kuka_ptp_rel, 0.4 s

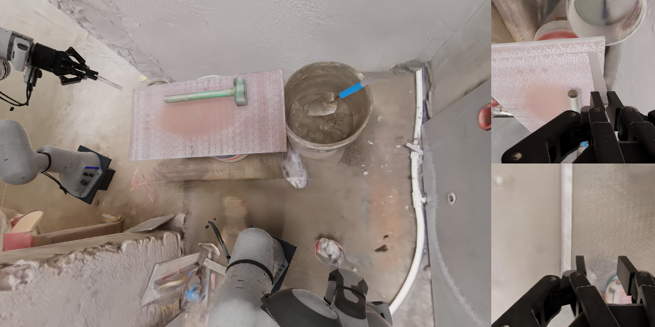R joints -74 6 -17 -165 -8 164 -72, -18 -784 116, -7 12 -99, 23 97 10, 39. L joints -39 -47 25 -158 -18 135 64, 364 293 458, 17 -59 -79, 95 30 -2, 12. Camera 225 -518 1149, 7 25 -97, 39 -90 -20

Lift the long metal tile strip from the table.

R: PTP_REL {A1 -13.58, A2 6.83, A3 8.73, A4 0.52, A5 4.90, A6 9.93, A7 -8.02}
R: GRIP(37.6)
L: PTP_REL {A1 1.69, A2 -0.37, A3 2.41, A4 0.26, A5 1.80, A6 -2.10, A7 2.41}
L: GRIP(0.3)
